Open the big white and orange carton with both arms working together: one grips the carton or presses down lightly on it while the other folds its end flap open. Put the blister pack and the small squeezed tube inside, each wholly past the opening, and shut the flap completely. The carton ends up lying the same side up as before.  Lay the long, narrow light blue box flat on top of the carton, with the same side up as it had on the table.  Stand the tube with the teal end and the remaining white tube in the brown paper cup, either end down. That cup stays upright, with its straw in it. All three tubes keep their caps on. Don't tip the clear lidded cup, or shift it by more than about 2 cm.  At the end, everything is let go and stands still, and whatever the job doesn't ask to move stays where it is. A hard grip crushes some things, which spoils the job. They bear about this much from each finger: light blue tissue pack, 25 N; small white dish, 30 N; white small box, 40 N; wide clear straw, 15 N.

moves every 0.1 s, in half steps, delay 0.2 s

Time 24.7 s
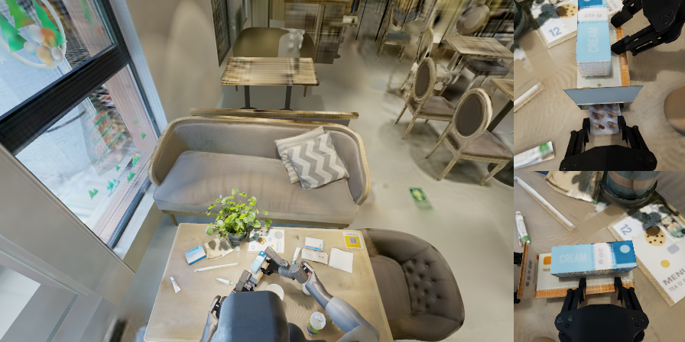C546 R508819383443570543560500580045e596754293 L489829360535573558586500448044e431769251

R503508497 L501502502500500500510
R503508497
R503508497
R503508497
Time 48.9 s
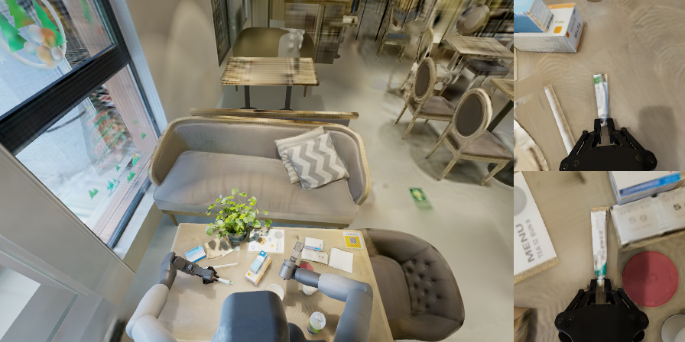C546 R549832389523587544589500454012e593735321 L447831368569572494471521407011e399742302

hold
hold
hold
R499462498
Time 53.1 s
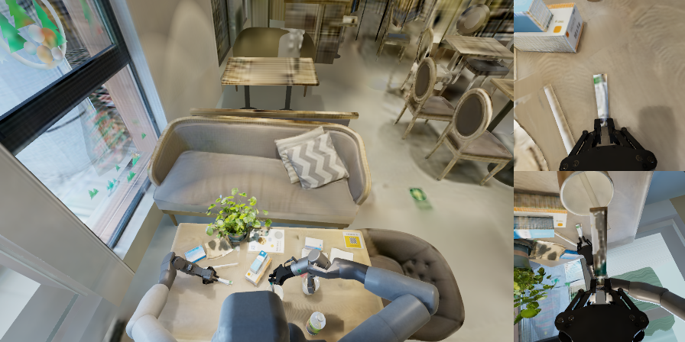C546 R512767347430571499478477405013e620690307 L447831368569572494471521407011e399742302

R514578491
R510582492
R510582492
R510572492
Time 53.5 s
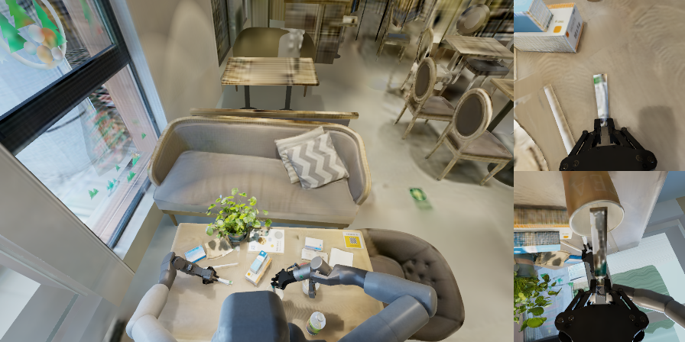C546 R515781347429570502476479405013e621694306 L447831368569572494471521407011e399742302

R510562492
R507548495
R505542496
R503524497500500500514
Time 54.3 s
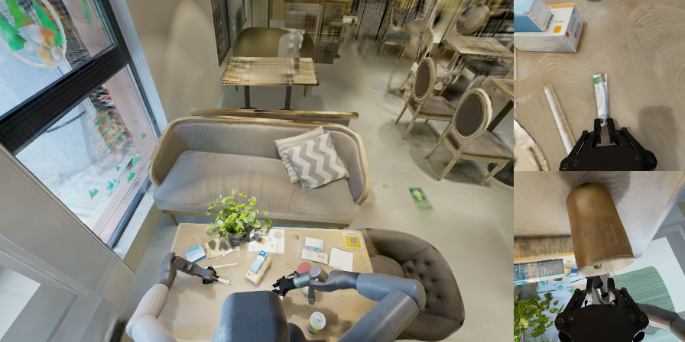C546 R517798346429570502476478405023e618700311 L447831368569572494471521407011e399742302

hold
hold
hold
R499466503 L499466496
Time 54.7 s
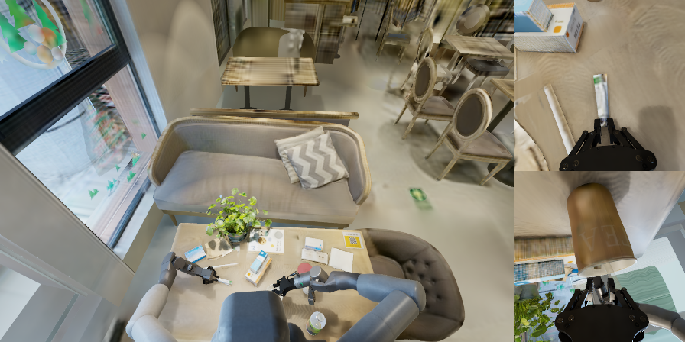C546 R517798346429570502476478405023e618700310 L447831368569572494471521407011e398742301

R499432504 L500430494
R504400518 L500402494520516502500
R511390524 L507390491537532502500
R530382538 L521380488549544502500
R548380545 L534376488558552503500
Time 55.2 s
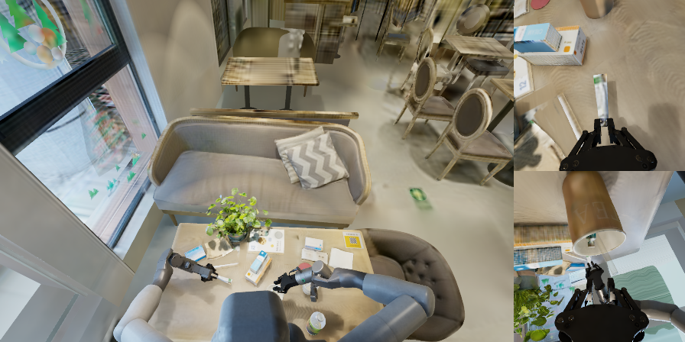C546 R518787346429571501476477406023e621696307 L447819367568573495467525409011e392737297

R581410556504502501518 L553382481559558505500
R609440561504502501518 L566388477557560505500
R619466560502504499511 L584400473555564506500
R612476554 L589410471555564506500
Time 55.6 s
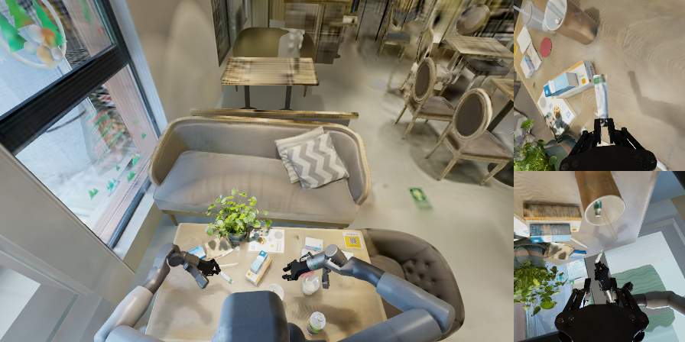C546 R531765353429570500478477405034e626691295 L456792364565576500434556449011e384727291

R582486539 L601422467553566505500
R554492527 L606432465549568506500
R524496513 L614444462546570505500
R509498507 L614454462544572506500
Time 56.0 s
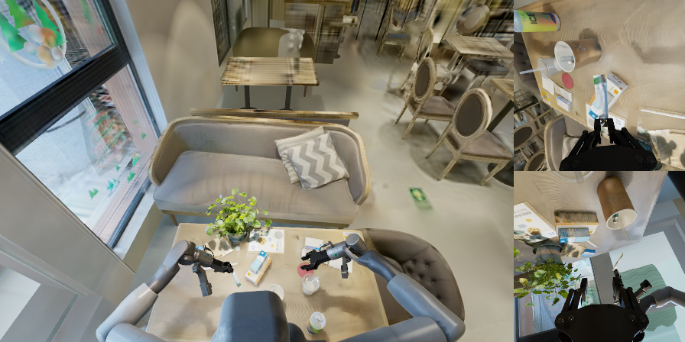C546 R549761361429570501476477405040e628692290 L471777359561579500421561501011e384726293

L614468462542574504500e542460589
L614480462539576503500e536402602
L604496457539582508500e552392605
L605506454539590508500e579410604
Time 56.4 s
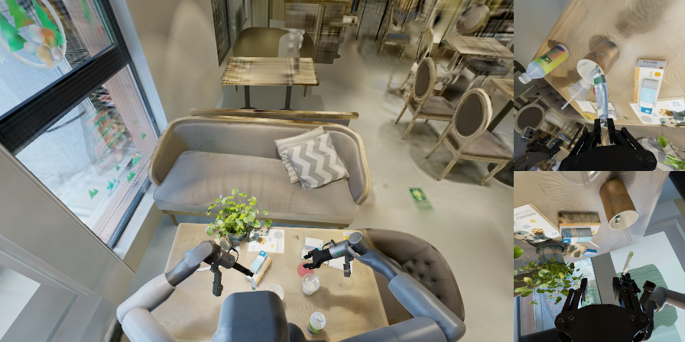C546 R552760363429570501476478406040e628692290 L494768352558581496434550557011e393729307

L597520457536594506500e593418596
L594532460534598505500e608410589
L577542464529596503500e610410576
L557548469525590504500e605422558
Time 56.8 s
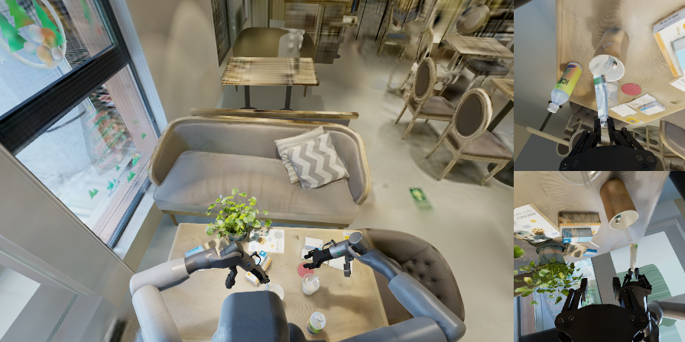C546 R552760363429570501476478406040e628692290 L515768345553584487477529593011e406712325

L528540484517560505500e576452535
L513524495507530502500
L504512501502512499500
L501506502
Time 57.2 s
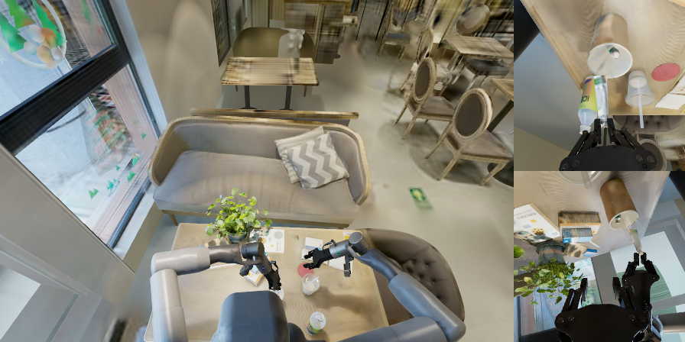C546 R552760363429570502476478406040e628692290 L526775339543587474526516595011e422700335

hold
hold
hold
hold
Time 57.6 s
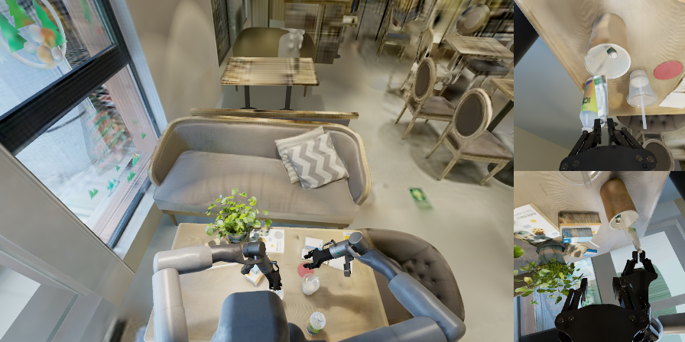C546 R552760363429570502476478406040e628692290 L526776340542587473529515595011e423700335

L487522500
L475542500501500502500
L480566498
L494578494
L499584492
L499582492
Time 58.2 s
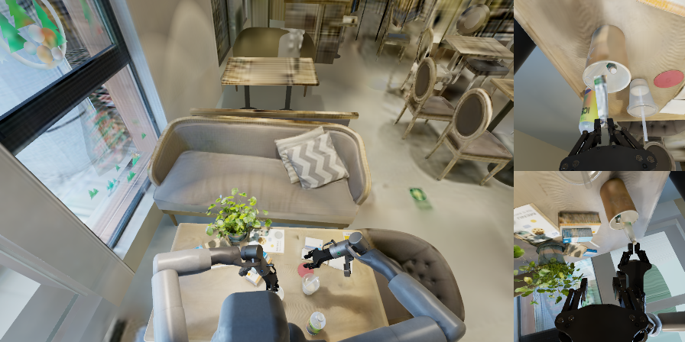C546 R552760363429570502476478406040e628692290 L523785340541587474529514595011e422703335

L500572494
L500562494
L500548494e516512503
L500542494e514506504
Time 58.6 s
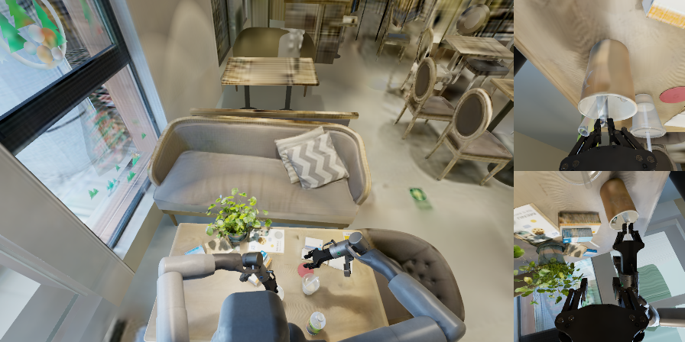C546 R552760363429570502476478406040e628692290 L523800339541587474529515595011e425711335

L497524499501500502514
L498510501501500502508
L500504500
hold
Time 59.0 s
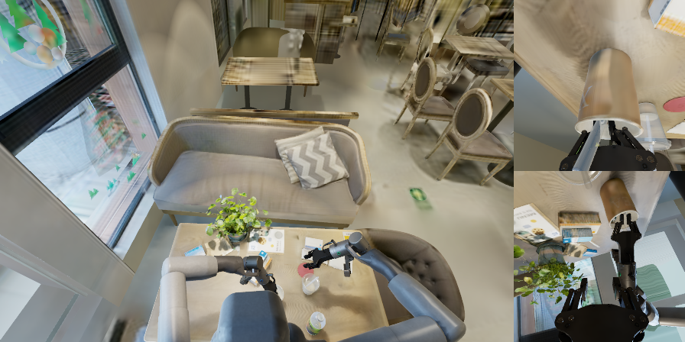C546 R552760363429570502476478406040e628692290 L523806339541587474529515595017e427713335

hold
hold
hold
L500470500
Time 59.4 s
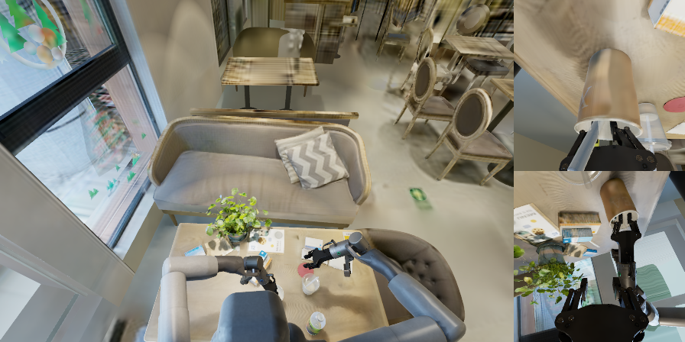C546 R552760363429570502476478406040e628692290 L523807339541588474529515595019e427712335

L499436503
L500406511
L498398511
L488394515501500497532
L477394519501500497532
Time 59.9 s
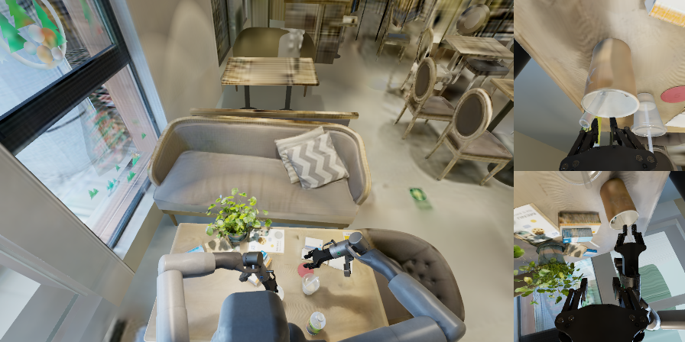C546 R552760363429570502476478406040e628692290 L523794339540588473529516595019e424706335

L446422532502498499521
L422450536502500499505
L428474532
L448484521
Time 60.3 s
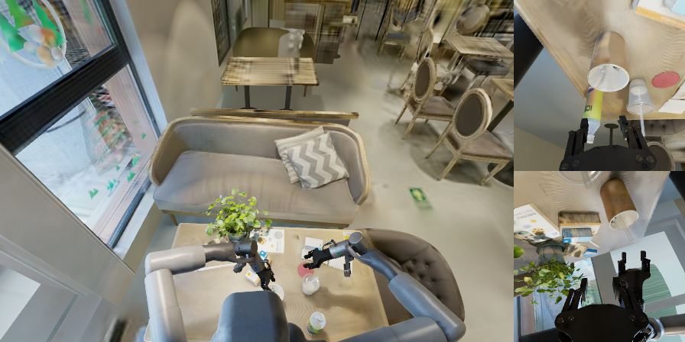C546 R552760363429570502476478406040e628692290 L515777343541587473529516594050e417696333

L475490509
L492496503
hold
hold
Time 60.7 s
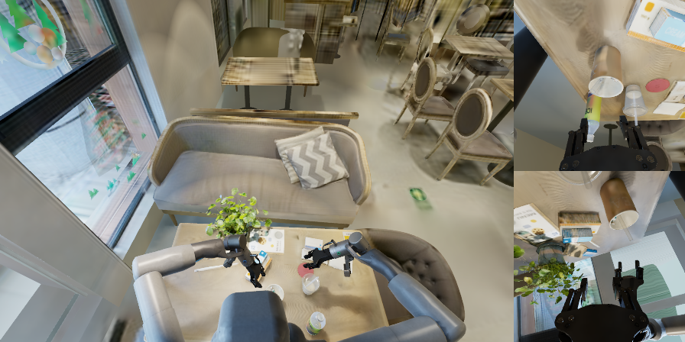C546 R552760363429570502476478406040e628692290 L506774347541587474529515595050e411693329

hold
hold
hold
hold
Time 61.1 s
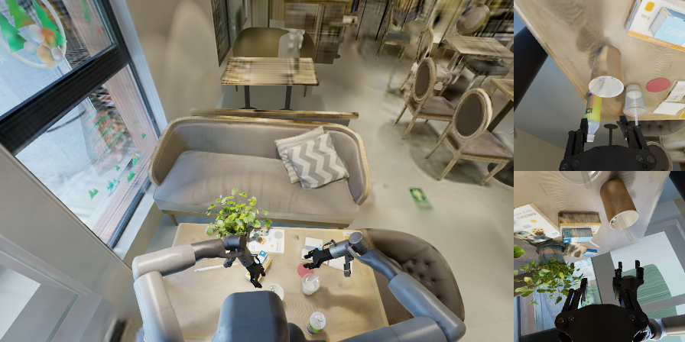C546 R552760363429570502476478406040e628692290 L506774346541587474529515595050e411693329

hold
hold
hold
hold
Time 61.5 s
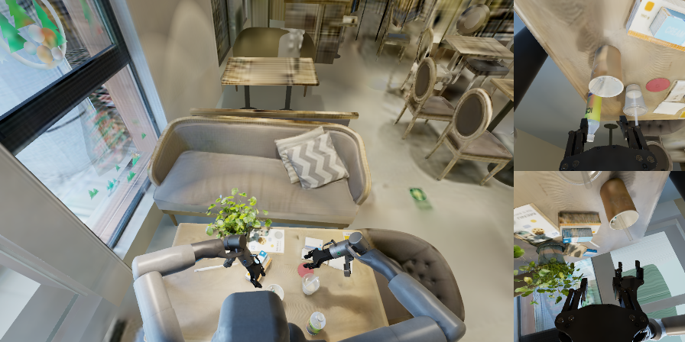C546 R552760363429570502476478406040e628692290 L506774346541587474529515595050e411693329

hold
hold
hold
hold
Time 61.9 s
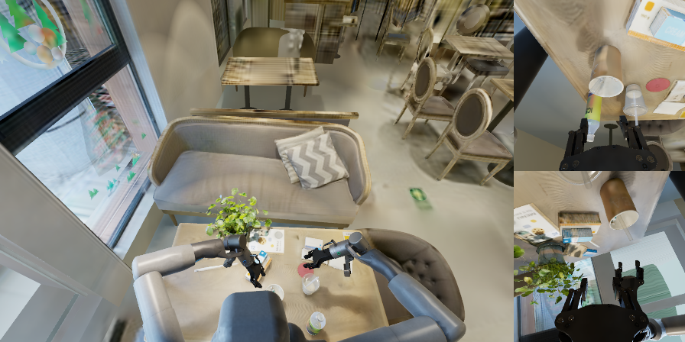C546 R552760363429570502476478406040e628692290 L506774346541587474529515595050e411692329

done
